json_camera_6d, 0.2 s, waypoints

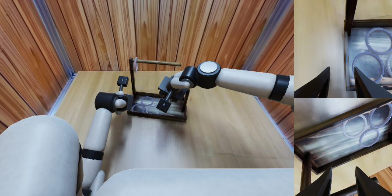R 91 -2 644, -13 42 90, -87 -48 10, 34. L -103 15 716, 13 0 99, 98 12 -13, 35. Base. Camera 605, 0 -69 -72
{"right": {"position": [0.091, -0.002, 0.644], "rotation": [-0.478, 0.768, -0.426, -0.869, -0.484, 0.103], "gripper": 0.034}, "left": {"position": [-0.103, 0.015, 0.716], "rotation": [0.123, -0.992, -0.012, 0.983, 0.124, -0.133], "gripper": 0.035}, "base": [0.000, 0.000, 0.000]}

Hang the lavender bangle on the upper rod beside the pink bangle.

{"right": {"position": [0.083, 0.013, 0.665], "rotation": [-0.357, 0.827, -0.434, -0.931, -0.355, 0.091], "gripper": 0.034}, "left": {"position": [-0.098, 0.017, 0.721], "rotation": [0.121, -0.993, 0.001, 0.983, 0.120, -0.136], "gripper": 0.036}, "base": [0.000, 0.000, 0.000]}
